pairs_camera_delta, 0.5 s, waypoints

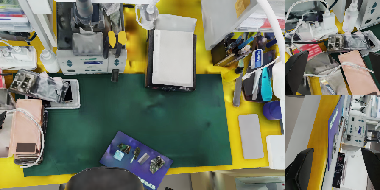R 78 288 806, -75 -62 23, -5 -30 -95, 60. L -366 31 619, 19 -66 73, 93 36 9, 82. Camera 846, 15 -18 -97

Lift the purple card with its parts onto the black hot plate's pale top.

R: position x=-25 y=-13 z=+7 rotation rx=+1.9 ry=-6.3 rz=+3.4 grip=+1 | L: position x=+0 y=+0 z=+0 rotation rx=+0.0 ry=-0.1 rz=+0.0
